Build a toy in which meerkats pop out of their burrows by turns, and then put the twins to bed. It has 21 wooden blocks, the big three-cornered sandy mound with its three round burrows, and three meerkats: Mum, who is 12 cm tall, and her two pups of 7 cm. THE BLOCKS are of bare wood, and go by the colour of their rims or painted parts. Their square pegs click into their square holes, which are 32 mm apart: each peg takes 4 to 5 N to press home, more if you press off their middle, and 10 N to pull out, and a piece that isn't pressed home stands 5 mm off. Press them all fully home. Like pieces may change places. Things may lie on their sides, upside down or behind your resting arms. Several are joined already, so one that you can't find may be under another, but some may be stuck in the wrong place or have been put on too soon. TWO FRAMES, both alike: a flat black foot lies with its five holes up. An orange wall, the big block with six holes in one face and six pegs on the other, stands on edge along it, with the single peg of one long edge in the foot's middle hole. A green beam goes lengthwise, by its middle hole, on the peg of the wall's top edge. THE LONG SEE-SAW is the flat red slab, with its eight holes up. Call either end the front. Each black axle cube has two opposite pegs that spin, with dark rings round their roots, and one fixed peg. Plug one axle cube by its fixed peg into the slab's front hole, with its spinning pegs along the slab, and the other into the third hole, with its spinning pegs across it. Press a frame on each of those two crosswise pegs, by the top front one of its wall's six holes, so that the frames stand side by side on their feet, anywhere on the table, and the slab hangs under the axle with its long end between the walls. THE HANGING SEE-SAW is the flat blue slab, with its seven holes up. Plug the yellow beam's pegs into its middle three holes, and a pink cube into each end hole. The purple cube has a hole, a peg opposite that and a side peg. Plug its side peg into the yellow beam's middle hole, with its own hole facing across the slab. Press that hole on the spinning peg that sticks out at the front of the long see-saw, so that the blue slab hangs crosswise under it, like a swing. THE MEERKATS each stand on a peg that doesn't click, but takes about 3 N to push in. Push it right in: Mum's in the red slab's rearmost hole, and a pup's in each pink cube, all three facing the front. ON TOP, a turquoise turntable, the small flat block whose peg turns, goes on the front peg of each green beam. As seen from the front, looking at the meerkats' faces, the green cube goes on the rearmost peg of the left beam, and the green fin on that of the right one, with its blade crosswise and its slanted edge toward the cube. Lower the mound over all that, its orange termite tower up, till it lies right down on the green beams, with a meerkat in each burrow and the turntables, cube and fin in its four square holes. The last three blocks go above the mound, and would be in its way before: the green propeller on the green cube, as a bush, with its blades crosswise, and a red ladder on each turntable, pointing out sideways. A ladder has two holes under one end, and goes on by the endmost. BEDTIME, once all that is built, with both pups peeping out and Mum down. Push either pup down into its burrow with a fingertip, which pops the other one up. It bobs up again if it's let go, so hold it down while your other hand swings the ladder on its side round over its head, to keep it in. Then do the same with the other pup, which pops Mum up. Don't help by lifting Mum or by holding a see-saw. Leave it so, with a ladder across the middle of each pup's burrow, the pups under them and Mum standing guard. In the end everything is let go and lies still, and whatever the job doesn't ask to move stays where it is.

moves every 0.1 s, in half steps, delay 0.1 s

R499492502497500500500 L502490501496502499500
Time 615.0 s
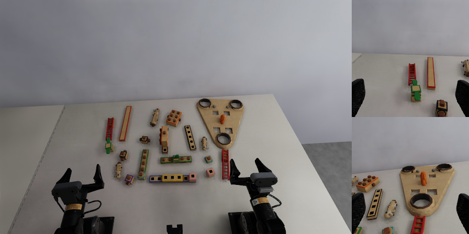C553 R565671326490511599599514509100 L411667319485512598599503515100

R498484503494498498500 L504480505494502498500
R496468505491496496500 L508454513485504497500
R494458508486496495500 L512432524476508495500
R493438517479494495500 L518416537469510495500
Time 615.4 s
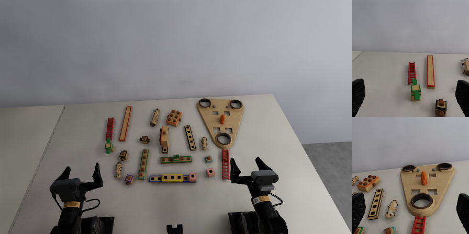C553 R565668327489514598599515509100 L411662320486517597599503514100

R491424526473494490500 L521410547465512494500
R489416539468492489500 L524416559463512493500
R488416548467494488500 L525424567460512494500
R486426557466494485500 L528436577460510494500
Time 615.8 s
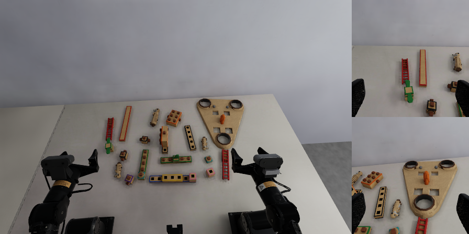C553 R563654331486528595599513510100 L414647328492536593600502507100

R486432564466496485500 L529444583459510495500
R487444569468498487500 L531458584462508498500
R490454569469500488500 L529470580467508498500
R492470556475500490500 L523482561474506499500
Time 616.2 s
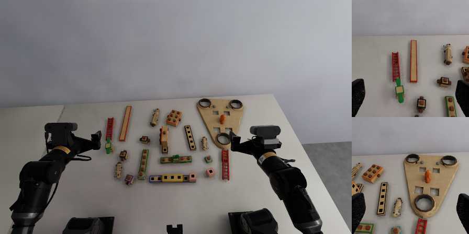C553 R561642341486546588599509511100 L418637341499555583600501501100

R492480549480500490500 L519490546481504499500
R492486546483500490500 L517496534484504498500
R492488541484500491500 L515498530486502499500
R493490537487500493500 L514496525490502500500
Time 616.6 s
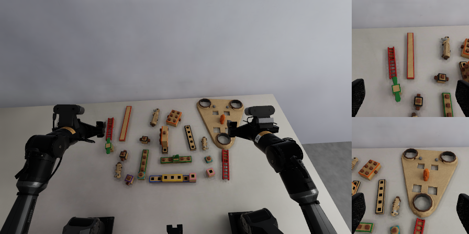C553 R559638350488556582599506510100 L421636349500565576600501499100

R496492526491500496500 L512498518493502500500
R496494522492500494500 L506498512
R496498519492500494500 L504498508
R496498519494500495500 L504498505
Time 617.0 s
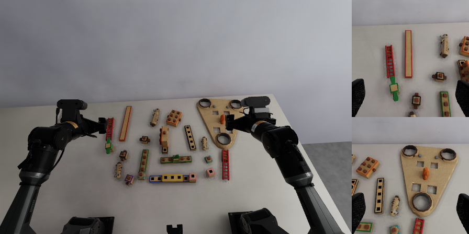C553 R558637354489561579599505509100 L422636352501567574600501498100

R496498519494500495500 L504500505
R496498519494500495500 L504500505
R496498519494502495500 L504500505
R499498514496502495500 L504500505
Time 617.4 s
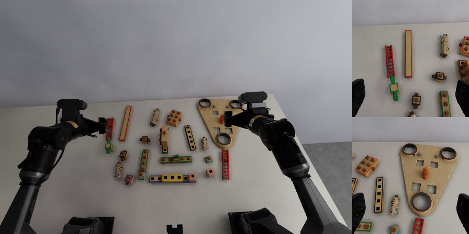C553 R557636357490564576599504509100 L422635352501568574600501498100

R501500508 L504500505
R502500504 L504500505
R502500504 L504500505
R499500504 L502500504
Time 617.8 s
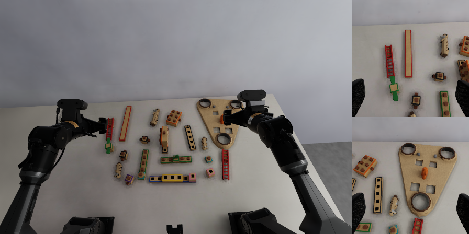C553 R557636358492564576600503509100 L422636352501568574600501498100

R499500504
R501500506
R502502504
R502500504
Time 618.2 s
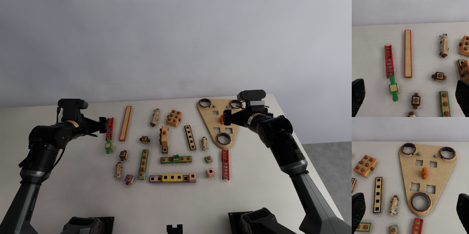C553 R557636358492564576600503509100 L422636352501568573600501498100

R502500504
R502502504
R502502504
R499500504
R485514487494496498500 L516512484497502498500
R472528470490492500500 L532526469491506496500
R463542452486490502500 L542540452486508495500
R463548439484492501500 L543546437486508495500
R464546437484492501500 L539544435486508495500
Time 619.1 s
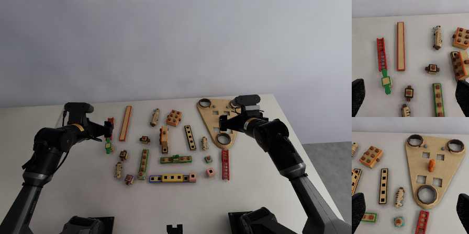C553 R552640353487568572599504513100 L428640348505572570600498494100

R473544439484492501500 L534544436488508496500
R479542443487494501500 L527542438490508497500
R485536450488494499500 L521538446491506499500
R486530458491496499500 L515530454491504499500
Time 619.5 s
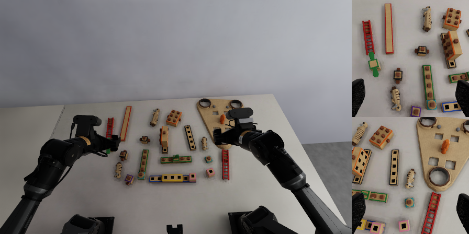C553 R547648343483574565598508517100 L434647338510576564599496489100

R494520471494498498500 L510522465493502500500
R498518476495498496500 L507518470
R501516478 L503516472497502500500
R500514480498498496500 L500516476
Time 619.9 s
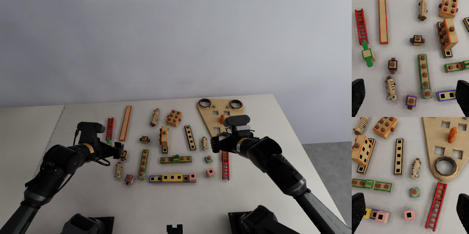C553 R545651337481576562598509519100 L437650333512579561599495488100

R502512484497498498500 L501514478497502500500
R502512484 L500514480
R502512484498498496500 L500514480497502500500
R500512483497498498500 L500514480
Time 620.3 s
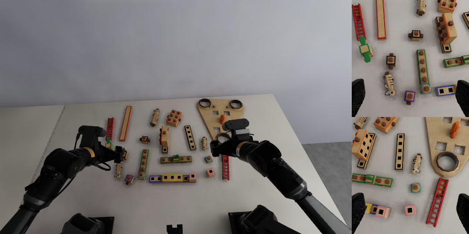C553 R544653335481577561598508520100 L438652331512580559599494487100

R504508488 L500510483497502500500
R505504494 L497506488
R504502498 L496504492
R504502498 L496502492
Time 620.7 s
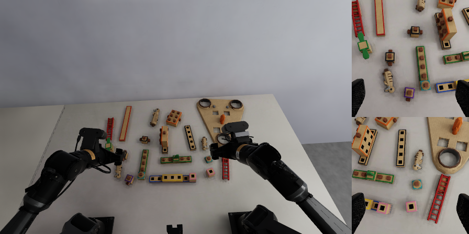C553 R544654333481578560598509520100 L438653329512581558599494486100

R504502498 L497502493
R504502498 L497502493
R506502499 L497502493
R506502499 L497502493
R506500499 L497502493
R504500501 L497502493
R504500501 L497502493
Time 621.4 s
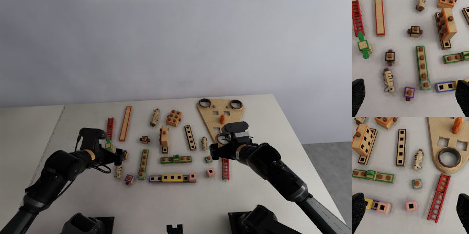C553 R544654333481578559598509520100 L438653329512581558599494486100

L497502493
L498502496
hold
hold
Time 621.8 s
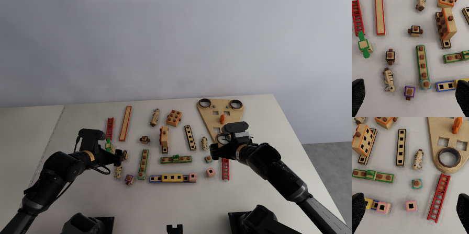C553 R544654333481578559598509520100 L438653328513580558599494486100

hold
hold
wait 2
L496508519493496503491
L494516540487492505491
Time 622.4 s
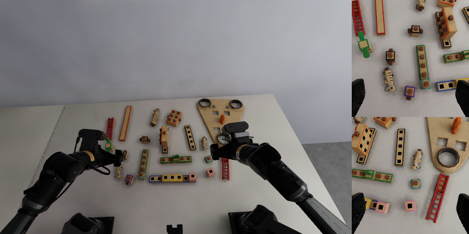C553 R544654333481578559598508520100 L438654328512580558599495486100

L487524559483488507479
L484534574477486508483
L483530569478486506493
L479534566479488505482
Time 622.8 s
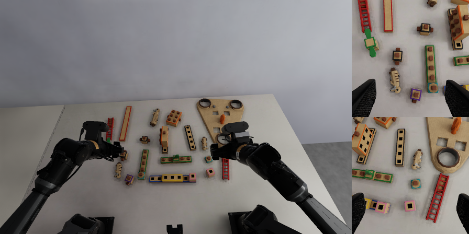C553 R544654333481578559598508520100 L435658337505586550600498494075

L475540566479488502482
L472540566479488502491
L469546564479488502492
L466550562480488500493
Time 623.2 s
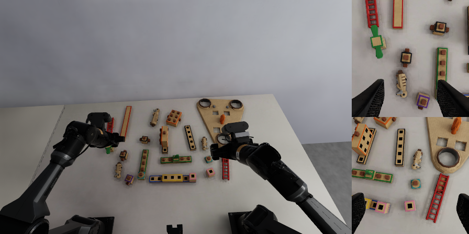C553 R544654333481578559598508520100 L430665348500592539600500501056

L465550559480488500500
L463554555480488498500
L460556552480488498500
L459556547482488497500
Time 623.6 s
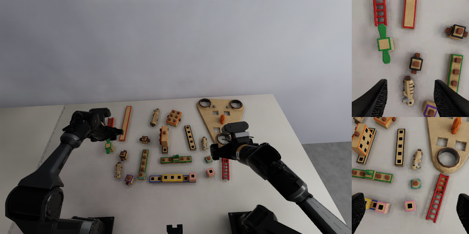C553 R544654333481578559598508520100 L424673357497596528600501508051

L457558543482488497500
L456562540481488496500
L456560537481490496500
L458560531484490496500
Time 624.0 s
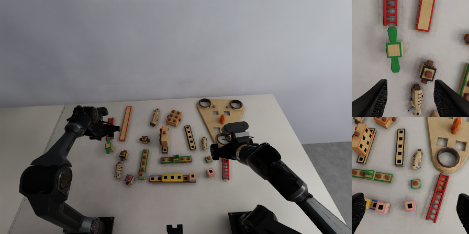C553 R544654333481578559598508520100 L417682362497598519599501514051

L462554525486492495500
L470548521488494496500
L477540518491494496500
L482528514492496497500
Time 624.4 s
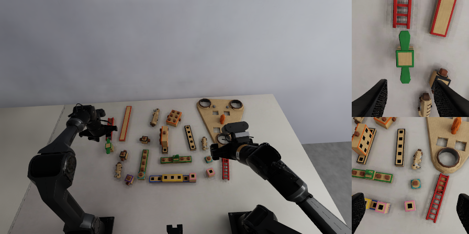C553 R544654333481578559598508520100 L410692367498600509598500519051

L490526510494498498500
L494524508494498498500
L498524506494498498500
L496522505494498498500
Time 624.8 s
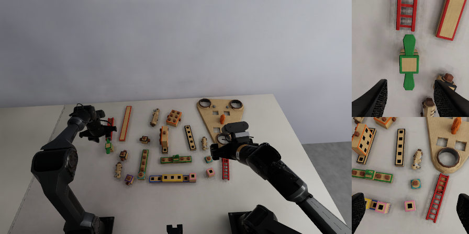C553 R544654333481578559598508520100 L408696368499600506598500521051

L496522505494498498500
L497522508494498498500
L498520506
L499514504
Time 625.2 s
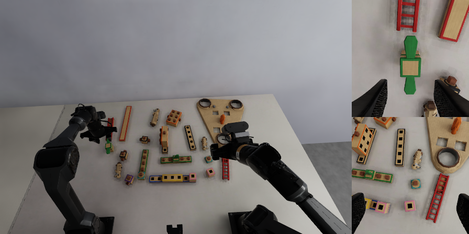C553 R544654333481578559598508520100 L408699368499600503598500521051

L500508503
L499506504
L499504504
L499506504
L500504503
L500504503
L500506503
L500504503
L499504504
L500506503
L500504503
L500504503
L500516503
L500526503497498498500
L502540504
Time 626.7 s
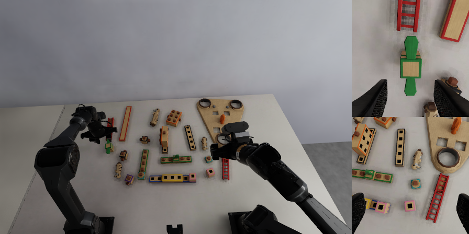C553 R544654333481578559598508520100 L408700368499600502598500521051

L500552503
L500542503
L499540504
L499538504
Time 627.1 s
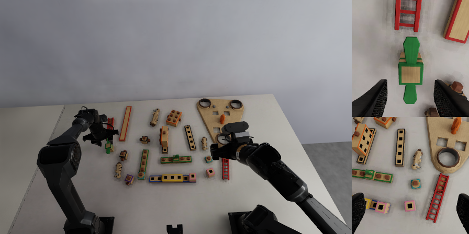C553 R544654333481578559598508520100 L408705368500600501598500522051

L501538506
L500532503
L500528503
L500526503
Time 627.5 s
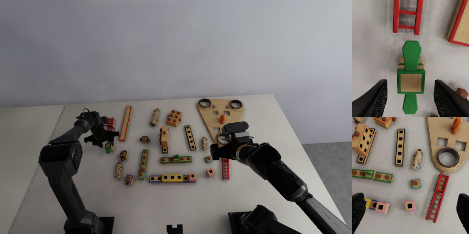C553 R544654333481578559598508520100 L408709368500600501598500522051

L500528503
L500524503
L502524501
L502524501
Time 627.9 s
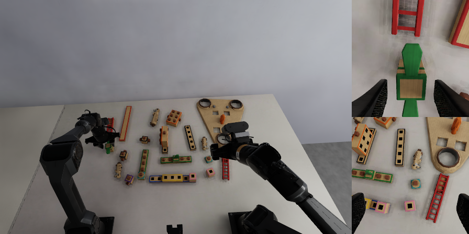C553 R544654333481578559598508520100 L408712368500600501598500522051

L502520501
L502516501
L502512501
L502512501
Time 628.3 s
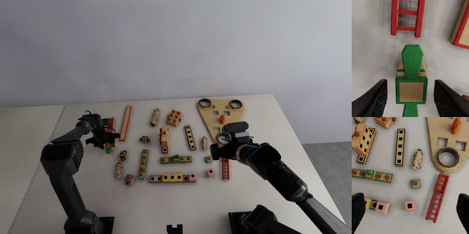C553 R544654333481578559598508520100 L408713368500600501598500522051

L502510501
L500506500
hold
hold
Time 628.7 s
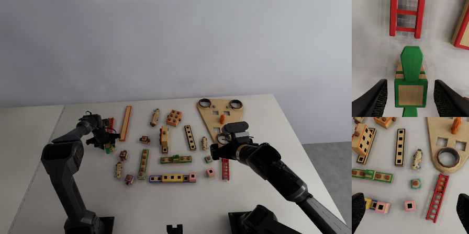C553 R544654333481578559598508520100 L408714368500600501598500522051

L500502500499500502460
L500502500499500502460
L500502500500500500465
L499502502500500500471
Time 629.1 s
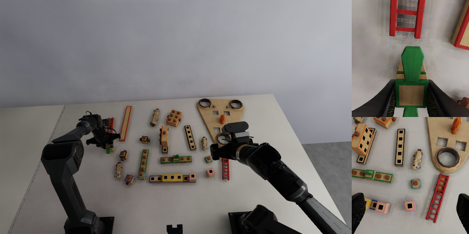C553 R544654333481578559598508520100 L408714368500600501598500522031

L499502502500500500471
L500502500500500500471
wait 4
R490504497497502508500 L500494500
R477506494497506515500 L500486500
R463508490493510527488 L500472500
R451510487490514537488 L500458500
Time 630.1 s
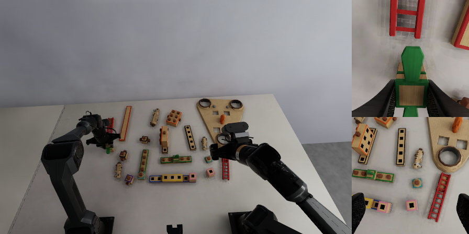C553 R543655332480578559598511518097 L408714368500600501598500522031

R442510485488514543486 L499442502
R438510483486516547491 L499432504
R440508481486516547489 L509446511509500504490
R440506481483518547492 L520462520517502507490
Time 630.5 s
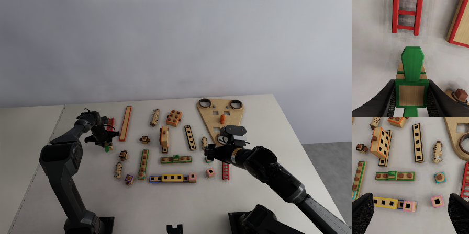C553 R535656330469577556594532509079 L408709368500600501598500522031

R442506481482518546489 L536474528529504508490
R445504480482518546493 L549478535537506510490
R446502479480518545490 L560474540546508508490
R449500478478518544493 L566468542550510506490
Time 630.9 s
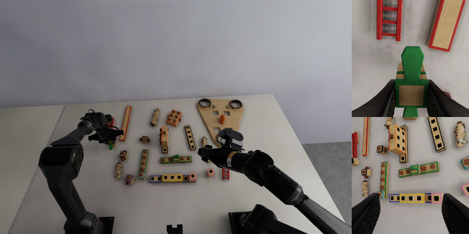C553 R527658326457573553584553495066 L414707371497599513598500520031

R449500478477518542490 L574462538550512502490
R452500478477518542493 L579458534550514499490
R454498479475518541493 L583452528549514493490
R458498480475518541500 L585450522547516489490
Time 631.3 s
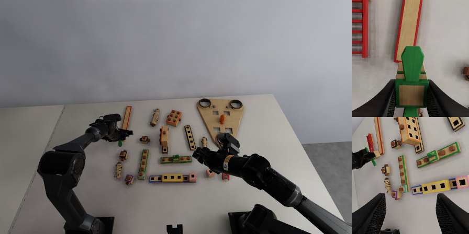C553 R520658323447569549570568480053 L427704376498593538599497512031

R469496485482512529500 L562458517535512493490
R471496486482512529500 L562456510531512491490
R471496486481514530500 L568454505534514487490
R474496489484512526500 L562458503530512489490
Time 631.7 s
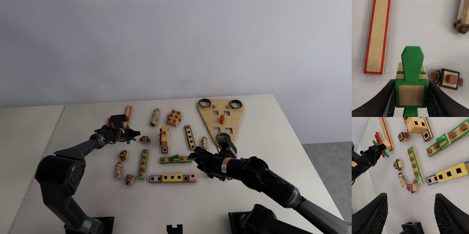C553 R515658320440565546557576467051 L437700377506584554599491504031

R473496486481512526500 L567454499530514485490
R473494486479514529500 L572450493532516483490
R477496488481512526500 L565452492528516485490
R477496488480512525500 L569450486527516483490
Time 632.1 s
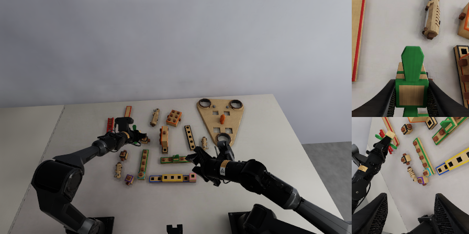C553 R512657318435562544546578457051 L446697376514576563599485496031

R477494488479512526500 L573448481527516480490
R478494489481512523500 L567452482524516480490
R481494492483510520500 L567448475524518478490
R483494493484510518500 L571446467525520476490
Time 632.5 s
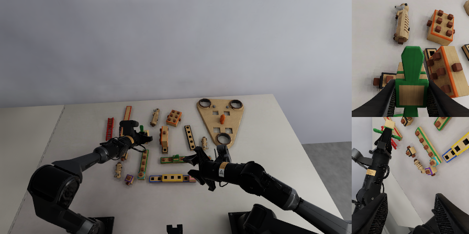C553 R509657316431559542533577446051 L457692372526567570596477485031

R487496493488508516500 L565450468521518478490
R491498496492506511500 L566448463521520478490
R494498498496504509500 L568446457520520475490
R494498501498502506500 L562450458518520476490
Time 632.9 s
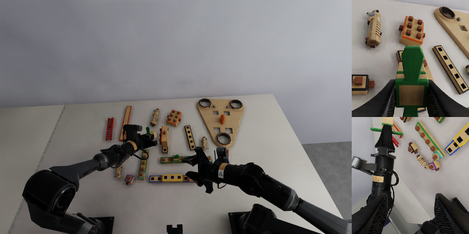C553 R507656315429557541526576440051 L468687366542555572591467473031

R496496502 L561448453518522476490
R496496502 L561446446517522473490
R496498502 L556450446516522474490
R496498502 L554448442514522473490
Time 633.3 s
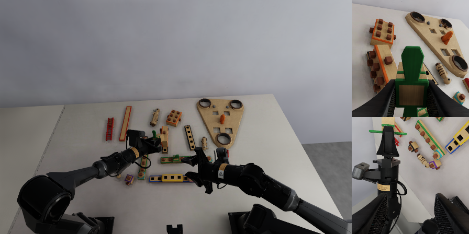C553 R507656315428556540525576440051 L476683359554546571584460462031

R496498502 L553448437513524472490
R496498502 L549450439511522474490
R496498502 L545450434511524474490
R498498503 L543448427510524473490
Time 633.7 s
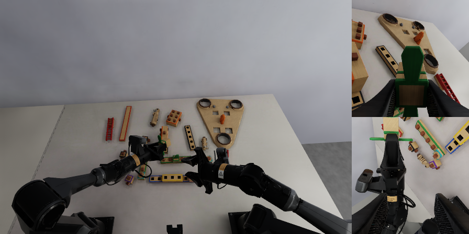C553 R507656315428556541525576440051 L484677349568533565571451450031

L538452434509524474490
L535452427507524473490
L533450423507526473490
L530452428506524475490
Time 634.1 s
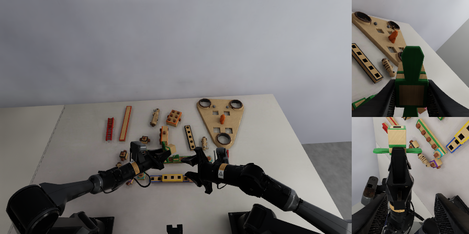C553 R507656315427556540525576440051 L490672338579522557558444441031

L525454431505524476490
L520460438504522478490
L515464444504518481490
L512466452504516484490
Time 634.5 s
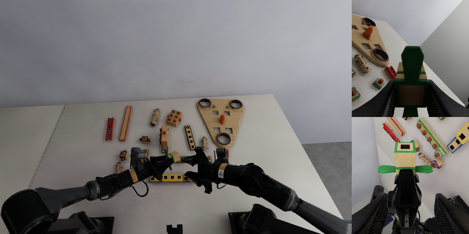C553 R506656315427555541524576440051 L493668328587513548545438435031

L510470463505512486490
L508472469504512488490
L507474470503510490490
L507476473503510490490
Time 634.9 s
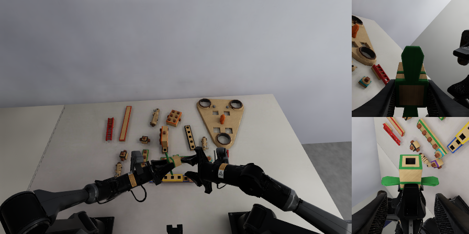C553 R507656315427555541524576440051 L494666323590508543538436433031

L506476475503508490490
L506476475503508490490
L504478474503508490490
L503478482503506492490
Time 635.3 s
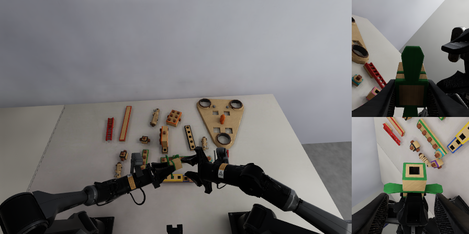C553 R507656315427555541524576440051 L495665319592506540533435432031

L503480490503504492490
L503482492504504495490
L503482492504504495490
L502484494
